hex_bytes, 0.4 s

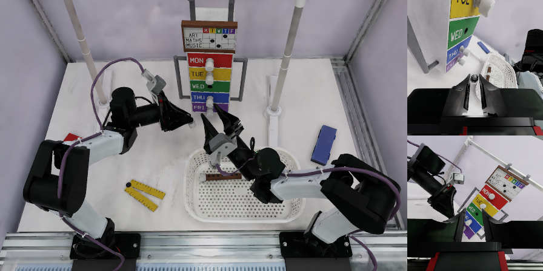R 3 655 457, -64 -40 66, 72 -61 33, 40. L -65 756 519, 94 9 34, 34 -43 -84, 20. Camera 944, -2 86 51, 100 2 0

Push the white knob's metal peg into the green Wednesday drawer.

8008008008008008008CAA1B9507C285D8FB59DFFF
